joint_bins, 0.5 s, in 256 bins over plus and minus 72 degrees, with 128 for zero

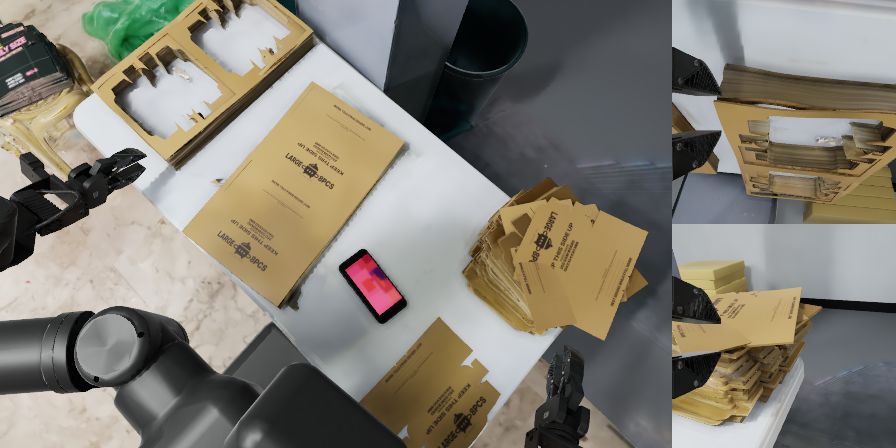R joints 24 -26 -12 -130 -121 7 -41, 450 -266 177, 84 25 -49, -47 -13 -87, 27. L joints 85 43 49 -92 153 28 -12, 162 655 118, 81 13 -57, 56 9 82, 34. Camera 152 38 1095, 20 19 -96, 69 -73 0

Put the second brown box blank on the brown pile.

128 128 128 127 128 128 128 67 129 128 129 128 128 128 128 80
